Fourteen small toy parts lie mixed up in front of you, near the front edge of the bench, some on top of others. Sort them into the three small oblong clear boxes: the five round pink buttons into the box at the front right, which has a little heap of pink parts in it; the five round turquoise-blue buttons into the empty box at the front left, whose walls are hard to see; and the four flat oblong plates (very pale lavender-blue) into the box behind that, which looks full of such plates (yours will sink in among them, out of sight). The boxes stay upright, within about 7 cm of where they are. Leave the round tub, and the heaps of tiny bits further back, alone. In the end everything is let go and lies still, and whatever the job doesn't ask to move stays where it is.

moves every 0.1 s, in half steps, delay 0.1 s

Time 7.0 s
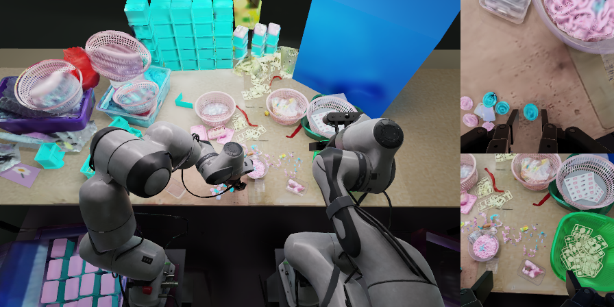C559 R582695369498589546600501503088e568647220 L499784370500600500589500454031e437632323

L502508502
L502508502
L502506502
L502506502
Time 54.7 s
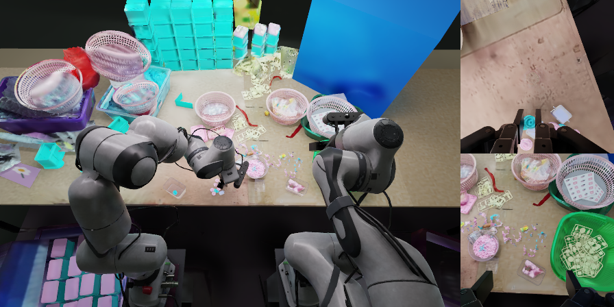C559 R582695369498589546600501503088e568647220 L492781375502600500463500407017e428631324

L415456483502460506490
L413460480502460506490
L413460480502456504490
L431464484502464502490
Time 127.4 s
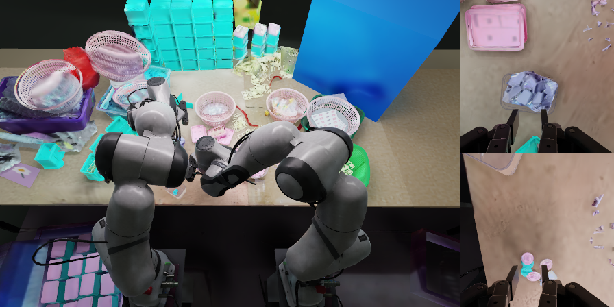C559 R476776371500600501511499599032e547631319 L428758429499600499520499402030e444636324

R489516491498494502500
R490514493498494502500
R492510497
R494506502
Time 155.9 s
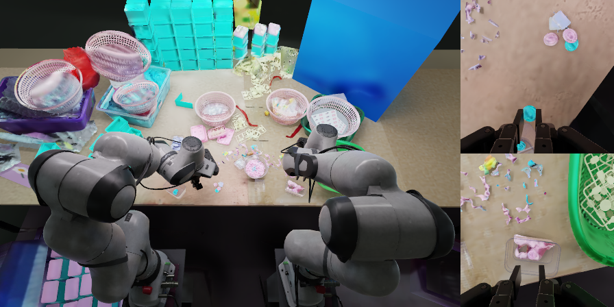C559 R576759370500600500597500475025e566619278 L453773371491600502549506413018e418621302

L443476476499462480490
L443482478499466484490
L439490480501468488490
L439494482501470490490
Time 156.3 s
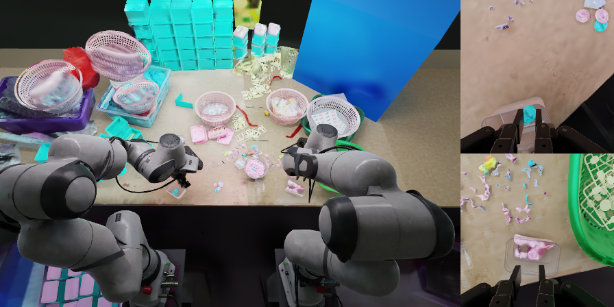C559 R576759370500600500597500475025e566619278 L440770370496600500565502424018e400622299

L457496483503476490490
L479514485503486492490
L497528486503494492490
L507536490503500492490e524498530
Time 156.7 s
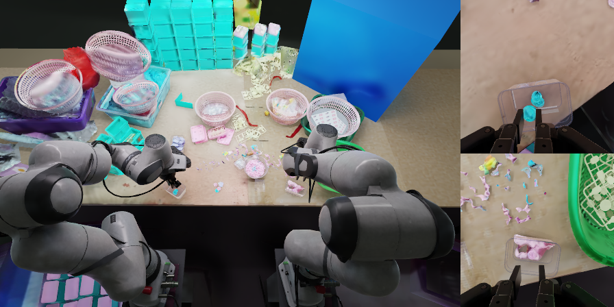C559 R576759370500600500597500475025e566619278 L430771369497600499574501433018e394623295

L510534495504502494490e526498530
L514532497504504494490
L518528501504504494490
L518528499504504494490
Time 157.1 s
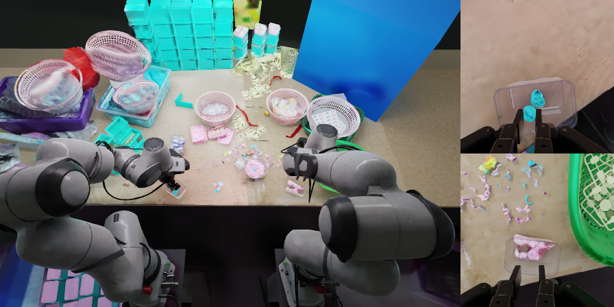C559 R576759370500600500597500475025e566619278 L429775368498600498576500435018e396623298

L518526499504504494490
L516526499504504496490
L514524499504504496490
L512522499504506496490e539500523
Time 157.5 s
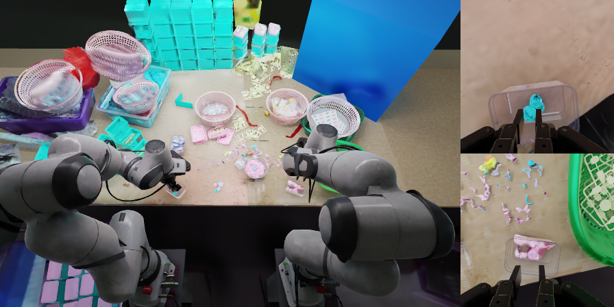C559 R576759370500600500597500475025e566619278 L429779368499600498576500435018e402622303

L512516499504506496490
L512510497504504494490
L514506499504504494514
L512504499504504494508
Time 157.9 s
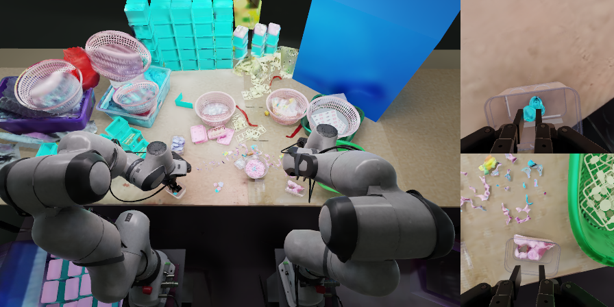C559 R576759370500600500597500475025e566619278 L429781368498600499575501434018e405623305

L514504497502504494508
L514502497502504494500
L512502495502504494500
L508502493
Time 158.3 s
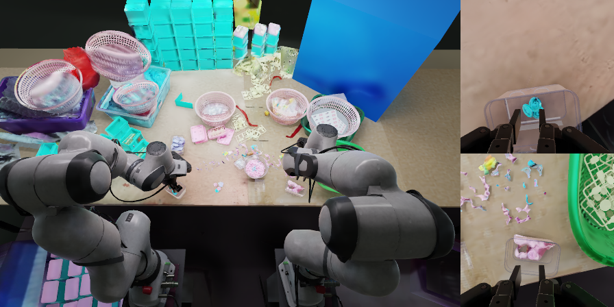C559 R576759370500600500597500475025e566619278 L430781369499600500575500433026e405623305

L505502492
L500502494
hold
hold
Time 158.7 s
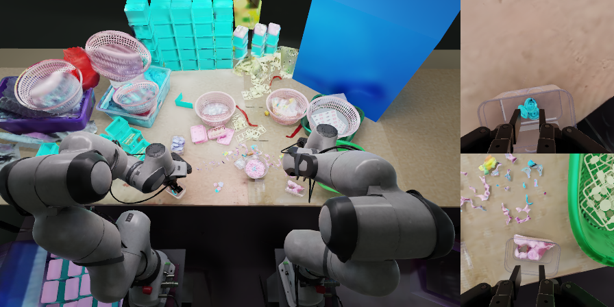C559 R576759370500600500597500475025e566619278 L431781368501600500574500433026e406622305

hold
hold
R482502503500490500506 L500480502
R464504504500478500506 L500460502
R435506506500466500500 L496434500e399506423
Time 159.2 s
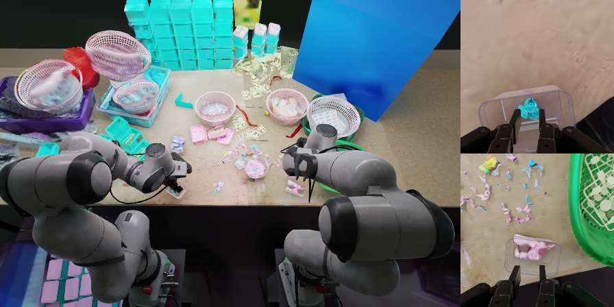C559 R575759370500600500597499477029e566619278 L431780368501600501574500432026e405622304

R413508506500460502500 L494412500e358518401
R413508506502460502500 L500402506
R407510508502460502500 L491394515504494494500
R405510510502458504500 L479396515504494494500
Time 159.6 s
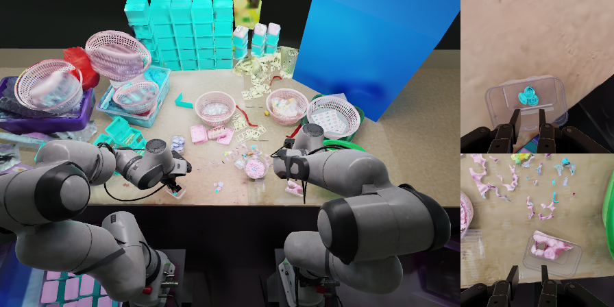C559 R565759370502600499600498493032e565619279 L430772366498600498572500431026e395623295

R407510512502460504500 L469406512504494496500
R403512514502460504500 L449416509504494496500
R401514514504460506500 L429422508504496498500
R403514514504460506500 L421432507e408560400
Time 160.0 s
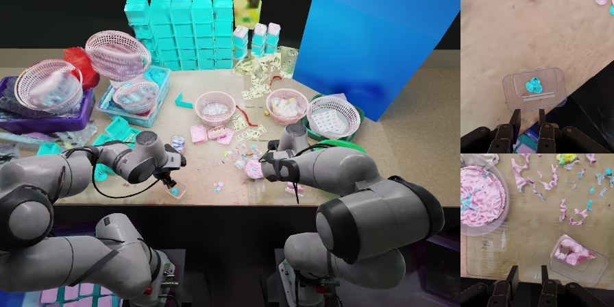C559 R552760371503600499599498512032e565619282 L426762366500600498574499433026e381627282

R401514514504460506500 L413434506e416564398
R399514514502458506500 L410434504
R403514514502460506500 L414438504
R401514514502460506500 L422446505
